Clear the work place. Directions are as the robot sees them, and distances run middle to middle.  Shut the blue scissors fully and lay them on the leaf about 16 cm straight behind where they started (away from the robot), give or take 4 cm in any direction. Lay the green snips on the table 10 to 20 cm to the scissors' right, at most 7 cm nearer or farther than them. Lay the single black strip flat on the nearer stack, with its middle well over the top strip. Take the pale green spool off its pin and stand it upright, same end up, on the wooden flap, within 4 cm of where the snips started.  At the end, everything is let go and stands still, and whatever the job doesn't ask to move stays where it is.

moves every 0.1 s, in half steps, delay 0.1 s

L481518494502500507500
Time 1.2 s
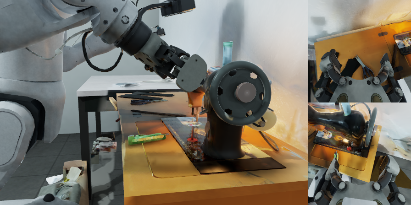C511 R516513368573559533541501409121e397499358 L515508541581557490491497400121e402502507

L462536487502498513500
L434564478503498522493
L415582470505498529493e422492487
L406592467506498534491e415486491
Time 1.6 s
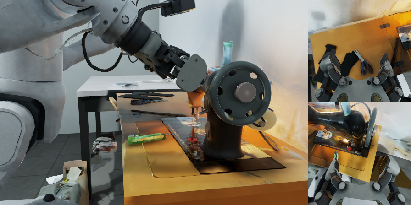C511 R516513368573559533541501409121e397499358 L506517539575566493493498400117e396502505

L402592466506500534494
L405588469506498532492
L408586467506498532495
L427566472505500525495e447482493
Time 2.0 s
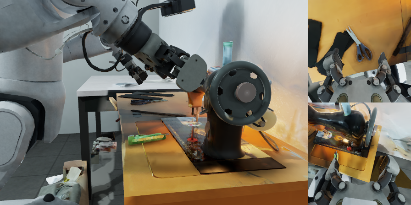C511 R516513368573559533541501409121e397499358 L487535533558581498494502400107e382499502

L446548478503500518500e459484503
L474524489501502509500
L492508493
hold
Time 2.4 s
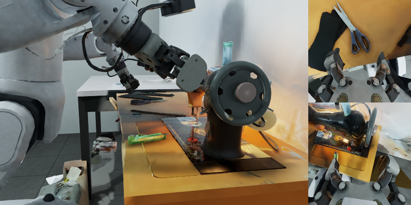C511 R516513368573559533541501409121e397499358 L478543530549587499494503400103e375497501

hold
hold
L503524499501500504500
L504546499503500511500
L509548499501500511500
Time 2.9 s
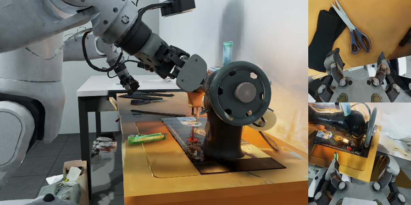C511 R516513368573559533541501409121e397499358 L478544530548588500494503400103e375497501

L511540499501500509500
L508530501502500507500
L507522498501502504500e510502520
L506512500e503500522
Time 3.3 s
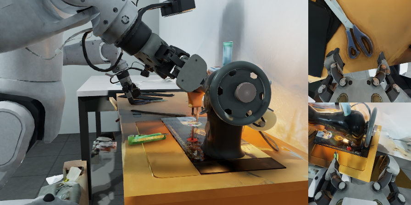C511 R516513368573559533541501409121e397499358 L479553530541591501494503400103e379498502

L504508499499500502500
L504504499499500502460
L503502499500500500460
L503500499500500500460
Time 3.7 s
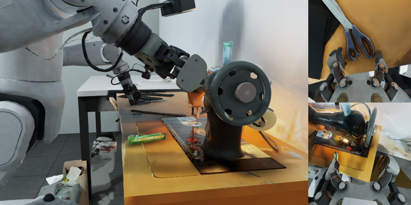C511 R516513368573559533541501409121e397499358 L479555530540592500494503400082e380499505

L500500500500500500460
L497502501500500500460
L497502501500500500460
L497502501499500502460
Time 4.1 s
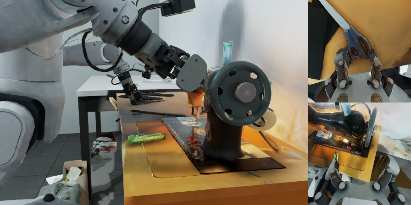C511 R516513368573559533541501409121e397499358 L480555529540592500493503400060e380499505

L497502501499500502460
L497482501
L499462502
L506466500
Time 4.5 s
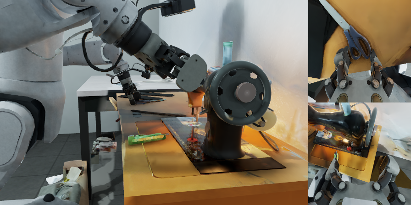C511 R516513368573559533541501409121e397499358 L479554529538592500493502400060e380499505

L508482501e497498509
L506492500e497498509
L505492497
L506494496
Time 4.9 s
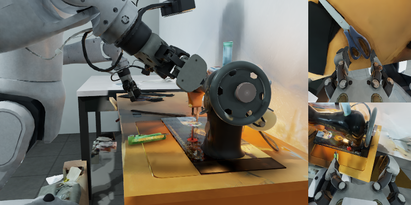C511 R516513368573559533541501409121e397499358 L479551530539592500494503400060e380498506

L505494497
L503496499
L503496499
hold
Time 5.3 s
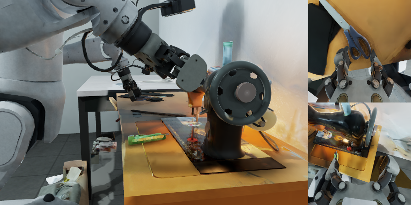C511 R516513368573559533541501409121e397499358 L479550530539592500493503400060e381499506

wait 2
L528498499500492500490
L553496499502486501490
L593492493501480498490
L616490492499474497490
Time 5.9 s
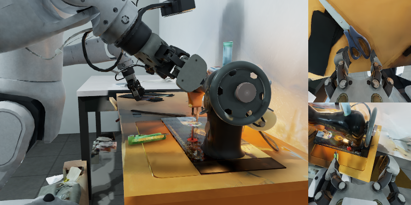C511 R516513368573559533541501409121e397499358 L484550530539592503499503400060e385500506

L634486489499472497490e627512498
L636486490501472498490e632502497
L623492490500474500490
L611498488498476499490
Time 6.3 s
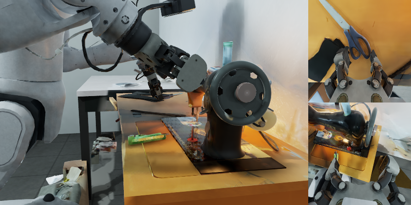C511 R516513368573559533541501409121e397499358 L510548529538592512522504403060e410502504

L576514493500486500490
L546526494500494500490
L516532497
L508524496
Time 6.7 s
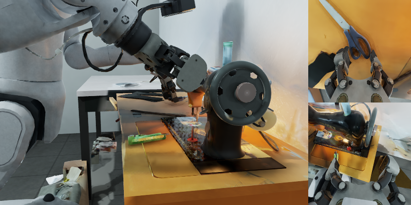C511 R516513368573559533541501409121e397499358 L523551528537592516531503405060e423500502

L503516499
L501512498
L501506498500500500522
L501502498500500500522
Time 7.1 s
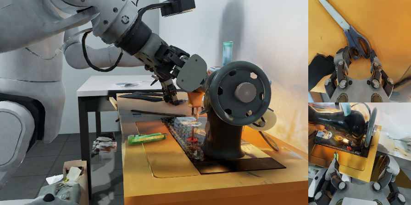C511 R516513368573559533541501409121e397499358 L524554528537592516532503405060e424500502

L501502498500500500519
hold
hold
hold
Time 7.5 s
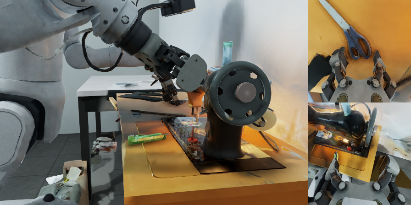C511 R516513368573559533541501409121e397499358 L524555528537592516532503405080e424500502

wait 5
L500472500
L499444497
L494432475501512498495
L482440452499522497495
L461470415498536499485
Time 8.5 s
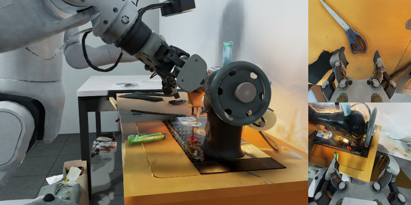C511 R516513368573559533541501409121e397499358 L524546526537592515529504404079e424500502

L448492390498546499488
L438504374497552501481
L438502376497552501487
L441500379499552502481
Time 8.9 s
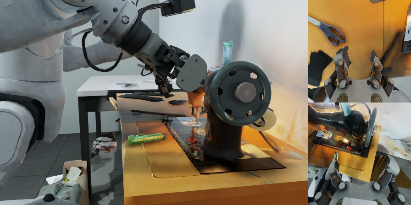C511 R516513368573559533541501409121e397499358 L514542503540592499494502400057e413502499

L441500384499550502488
L454500409499540502488
L463502433499528502493
L481502468500514500500
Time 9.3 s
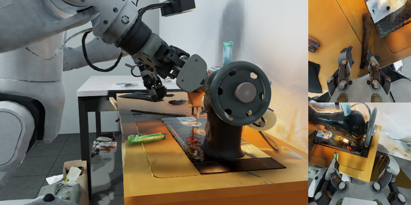C511 R516513368573559533541501409121e397499358 L505542483538592487465501406041e406503498

L490502491
hold
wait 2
L500522500
L501544498500502500500
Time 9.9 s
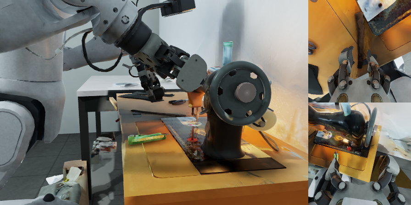C511 R516513368573559533541501409121e397499358 L504542479537592485460501408037e405503498

L497552501
L498546499
L498534499499502502500
L496526499
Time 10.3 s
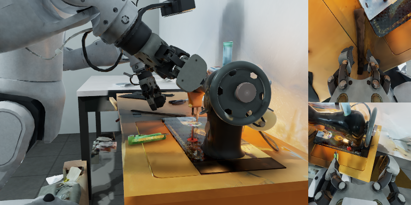C511 R516513368573559533541501409121e397499358 L504551479537591484459501409037e404503499

L497516501
L499512502e504500514
L499508502502500501464e504500514
L500502500502502501464
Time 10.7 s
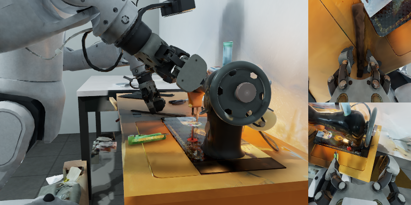C511 R516513368573559533541501409121e397499358 L504554479537592484459500409037e403503500

L503498499500502500477
L499502502499500502493
L499502502499500502493
L499502502502500501493
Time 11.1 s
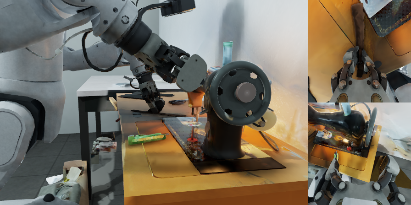C511 R516513368573559533541501409121e397499358 L504554478536592483458500409008e404503501

L499476502
L497450501
L505432497
L508432496
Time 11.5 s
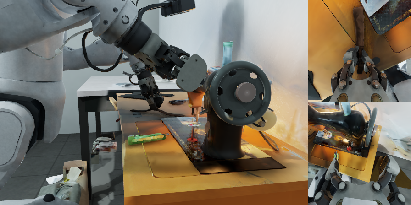C511 R516513368573559533541501409121e397499358 L503549479535592485458501409008e405503501

L508456496
L508480496e506500508
L503494499e503500509
L502496501
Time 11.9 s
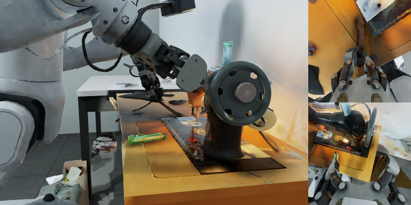C511 R516513368573559533541501409121e397499358 L504542479536592484458501409008e406503501

L503496499
L503496497
L503496499
hold
hold
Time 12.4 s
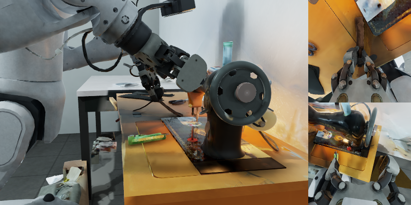C511 R516513368573559533541501409121e397499358 L504542479536592484458501409008e407503502

hold
hold
L500472500
L500444500
L496420537505506497493
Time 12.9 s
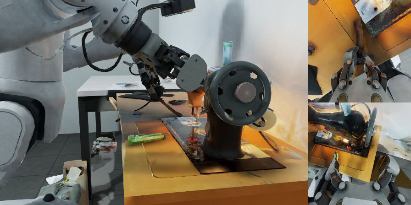C511 R516513368573559533541501409121e397499358 L503540477536592482460498409008e408502508

L492410556505506497493
L486434594505504497493e507410637
L480464620505508497493e462416614
L471488638504504499493
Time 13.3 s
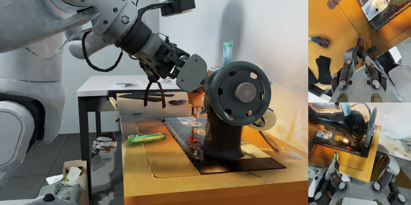C511 R516513368573559533541501409121e397499358 L501524490536591481455499411008e415485543

L468496637504502501493
L463502637503504503493
L465502638502504501493e427390567
L464502640502502501493e435384556
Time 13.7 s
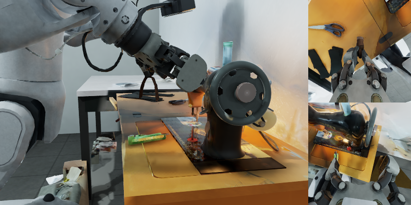C511 R516513368573559533541501409121e397499358 L495522515536591480451500413008e401469558

L462504641505502504493
L462504639503502503493
L462504639503502503493
L462504641503502505493
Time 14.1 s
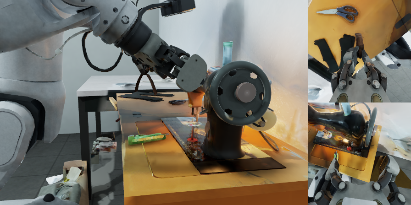C511 R516513368573559533541501409121e397499358 L489521541535591479447501415008e391450566

L463504637501502503493
L473518613e484514492
L477536589500498500493
L484566547
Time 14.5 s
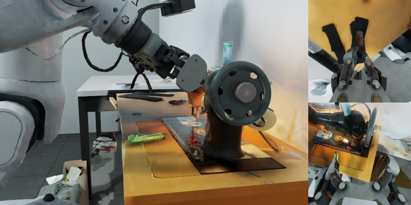C511 R516513368573559533541501409121e397499358 L483523565534592478444501417008e386449565

L492588523
L495598503
L497596501e520546490
L501576498e520538490
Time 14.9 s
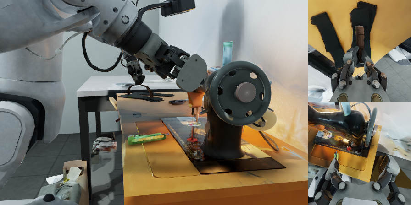C511 R516513368573559533541501409121e397499358 L482539570534592479444501417008e389454564

L498560499
L500540500
L500530500
L501518503
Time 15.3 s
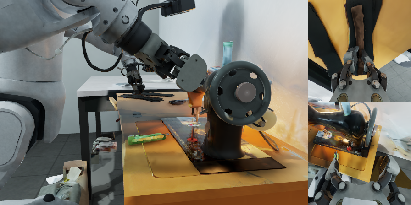C511 R516513368573559533541501409121e397499358 L482550570533592479444501417008e391460562

L500514500e509490505
L498508499500500500529e508486509
L494504504501500503529
L497502503499500502522
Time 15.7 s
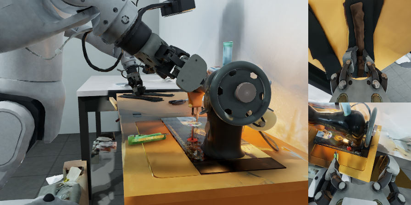C511 R516513368573559533541501409121e397499358 L482552569534592478444501417013e392460563

L499502504500500500505
hold
L497502501
L497502501
